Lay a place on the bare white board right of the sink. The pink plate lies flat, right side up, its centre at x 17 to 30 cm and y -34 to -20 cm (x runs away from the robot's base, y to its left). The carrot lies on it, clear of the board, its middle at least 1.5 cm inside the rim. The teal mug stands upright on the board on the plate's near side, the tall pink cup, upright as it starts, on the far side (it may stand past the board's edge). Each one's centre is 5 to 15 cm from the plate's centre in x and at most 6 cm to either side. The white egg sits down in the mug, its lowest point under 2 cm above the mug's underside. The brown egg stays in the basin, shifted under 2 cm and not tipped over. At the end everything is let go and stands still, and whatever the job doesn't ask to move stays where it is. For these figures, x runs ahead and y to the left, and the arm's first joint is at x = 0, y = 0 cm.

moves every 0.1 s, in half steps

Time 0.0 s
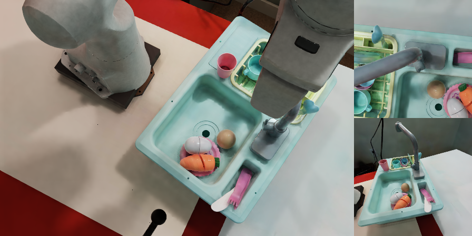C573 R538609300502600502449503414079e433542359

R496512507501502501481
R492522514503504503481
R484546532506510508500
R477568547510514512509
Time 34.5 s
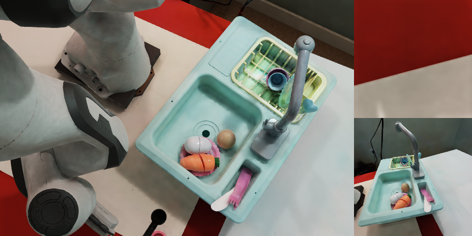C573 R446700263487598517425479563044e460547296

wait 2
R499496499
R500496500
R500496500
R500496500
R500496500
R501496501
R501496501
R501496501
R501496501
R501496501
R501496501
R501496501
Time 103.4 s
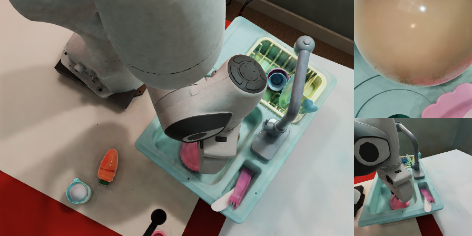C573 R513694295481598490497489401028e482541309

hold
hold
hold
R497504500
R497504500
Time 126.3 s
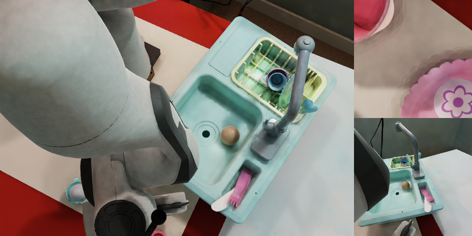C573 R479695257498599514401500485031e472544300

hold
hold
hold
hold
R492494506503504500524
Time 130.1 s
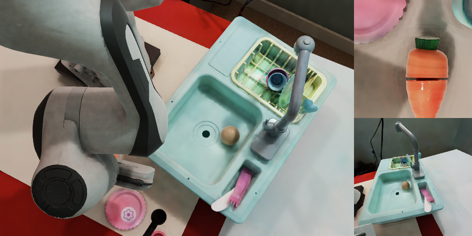C573 R464681278501596528403494524055e465534327

R473590491476500502500
R473592499479500502500
R479572505486498500500
R483560506492496500500
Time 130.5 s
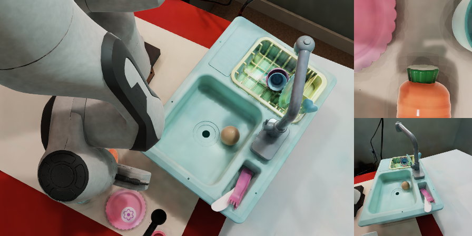C573 R462691277501598519404496526055e464538313

R485550505492496500500
R487536502494496500500
R489536500494496500500
R492534500496494499500
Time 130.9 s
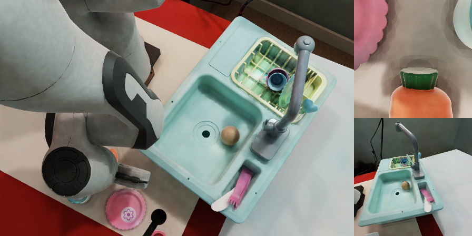C573 R461695278500598517404496526055e464540307

R491534497496494499500
R491534497497494500500
R491534497
R491530497
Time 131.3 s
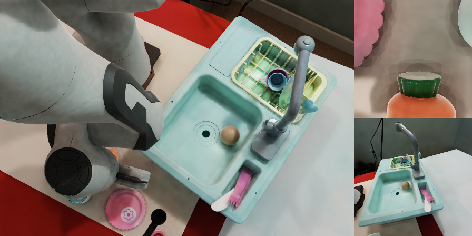C573 R461699278500599517404496526055e464543301

R493526499
R493522499
R494518497497496500500
R494516497497496500500
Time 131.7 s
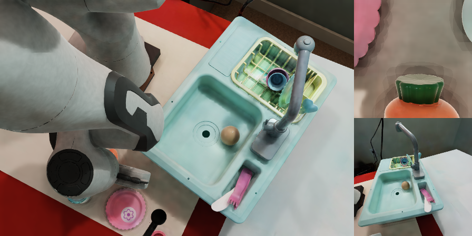C573 R461700278500598518404496526055e463545299

R494516497496496499500
R494516497496496499500
R493514499496496499500
R493512499497494500500
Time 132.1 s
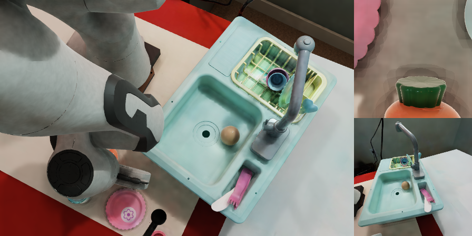C573 R461701278501598518404496526055e463545297

R493510499497494500500
R494510497496494502500
R494508497496494502500
R493508499
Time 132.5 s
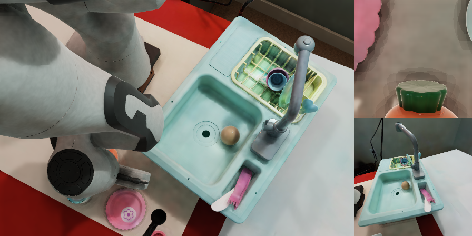C573 R460702278500599516403496525055e463546296

R494506500
R497504500
hold
hold
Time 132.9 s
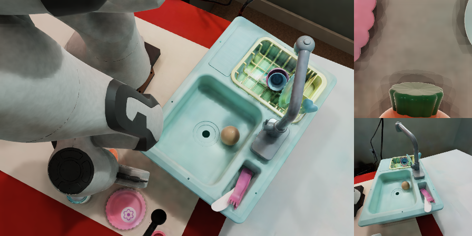C573 R460703278500599516403496524055e464547295

hold
hold
hold
hold
R500498500500502500495
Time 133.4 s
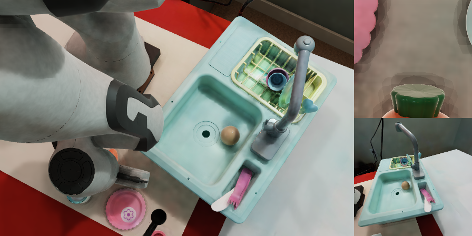C573 R460703278499599516403496523053e464547295

R500498500500502500495
R500498500500502500495
R500498500500502500495
R500498500500502500495
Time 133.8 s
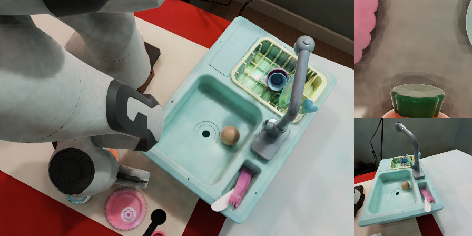C573 R460703278499599516403496523041e464547295

R500498500500502500495
R500498500500502500495
R500498500500502500495
R500498500500502500495
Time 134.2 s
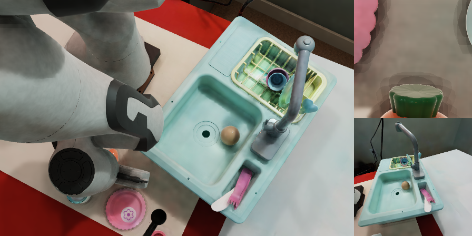C573 R460703278499599516403496523037e464547295

R500498500500502500495
R500498500500502500495
R500498500500502500495
R500498500499500499508
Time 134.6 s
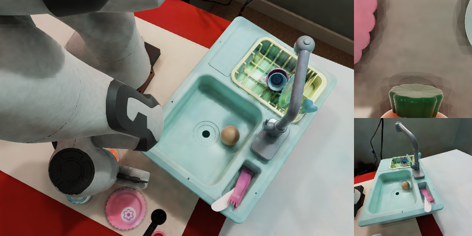C573 R460703278499599516403496524036e464547295

R501486499
R503476497
R512468478500492503500
R521462463504486507500
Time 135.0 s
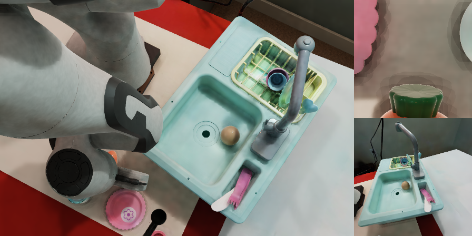C573 R459701276499599515403496525037e464546297

R534468441505478513500
R546474422505472515500
R542486432503476514500
R536496438505478515500
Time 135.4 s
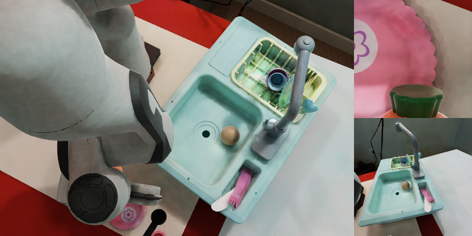C573 R466697266492599515401490513037e472543301

R525504447505480515500
R518510451505480515500
R516514457505482515500
R509518470506486514500
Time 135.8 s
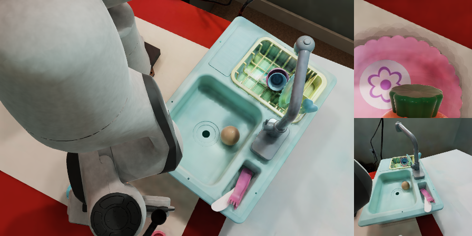C573 R469695259486598514401485506037e475544301

R506524476506490511500
R504526481505492510500
R502528483505492510500
R502528486505492510500
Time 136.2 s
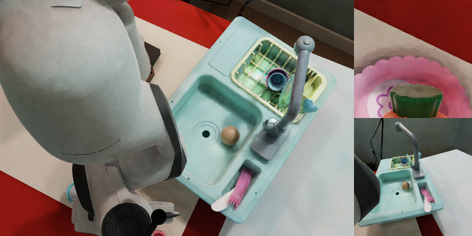C573 R470697256483598514402482502037e478546298

R501524490505492510500
R501526493504494507500
R498528496504496507500
R497526497503496506500
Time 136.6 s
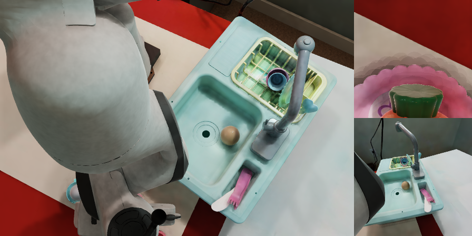C573 R470699255481597515402481501037e480547296

R499524499503496506500
R501520499502496504500
R503516497
R503514497
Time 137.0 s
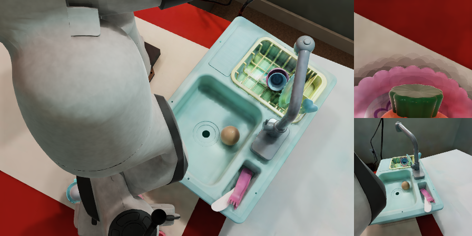C573 R470700255481597515402480501037e480548295

R503514497
R503512497500496503520
R501510499500498503520
R501506499499498501514
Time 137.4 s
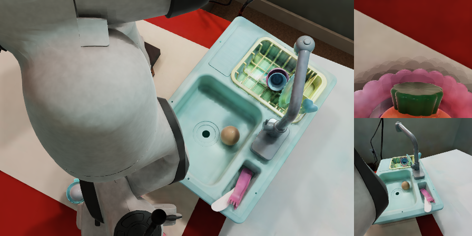C573 R471702255479597515402479499057e481549294

hold
hold
R497498500
R496498502
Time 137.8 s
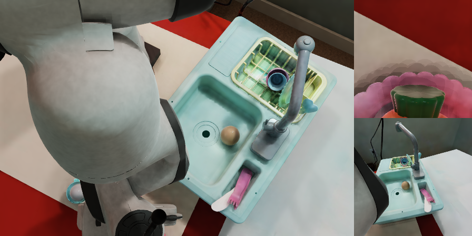C573 R471702255479597515402479499056e482550293

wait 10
R503488500
R504478498
R506462497
R506448497500500497500
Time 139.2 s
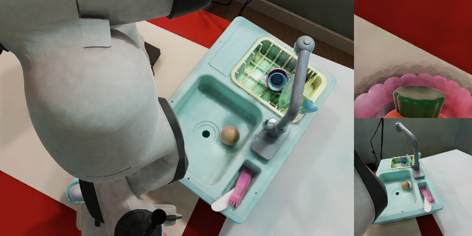C573 R471701254479597514402479499056e481549295

R490432513498500490500
R475422526495498482500
R460402539494496475500
R451386547492494471500
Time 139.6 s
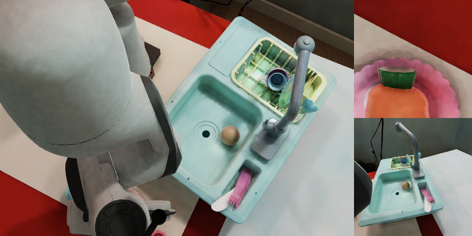C573 R467693256485598511401485499056e475543303

R462370541491494472500
R477358539489494476500
R495350531491494480500
R504346528492492485500
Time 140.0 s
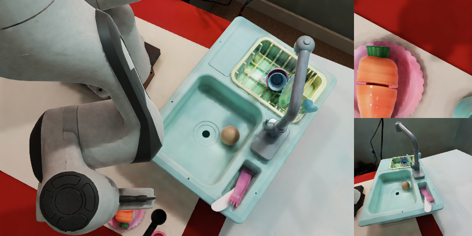C573 R463676259494600507400494497056e463535325

R506352525493492487500
R506358525493492490500
R504386523496494493500
R502412521496494496500
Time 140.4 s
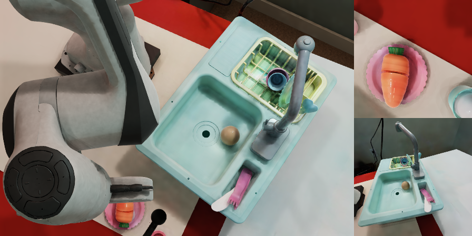C573 R465658260498600503400498496056e457534349

R498446520499494499500e477516583
R496472519e485512551
R495486514
R496492513
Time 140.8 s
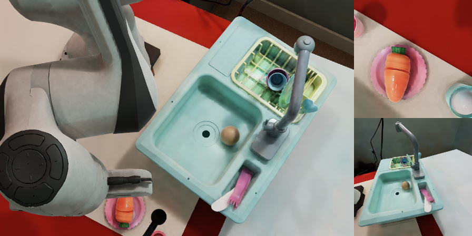C573 R464654261498600502400498494056e455535357

R499492510
R499492510
R499492507
R499492504
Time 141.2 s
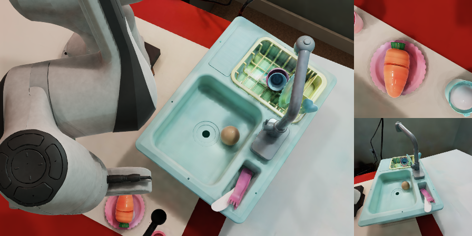C573 R464654262498600503400498494056e454536358

R500494503
hold
hold
hold
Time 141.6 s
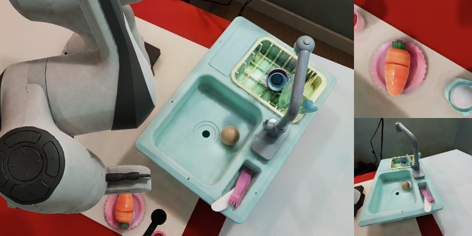C573 R464653263498600503400499494056e454536359

hold
hold
hold
hold
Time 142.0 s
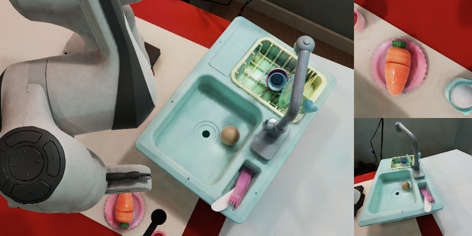C573 R464653263499600503400499493056e454536359

hold
hold
hold
hold
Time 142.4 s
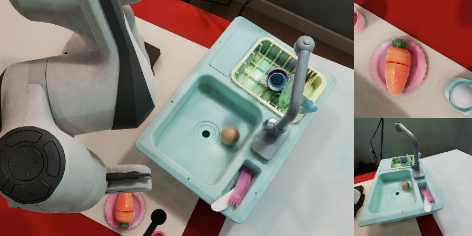C573 R464653263499600503400499493056e454536359

hold
hold
hold
hold
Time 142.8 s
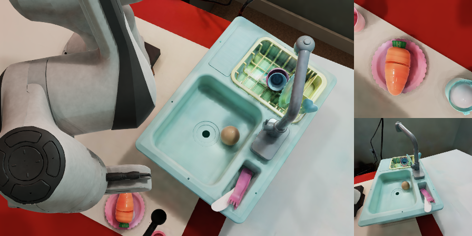C573 R464653263499600503400499493056e454536359

done
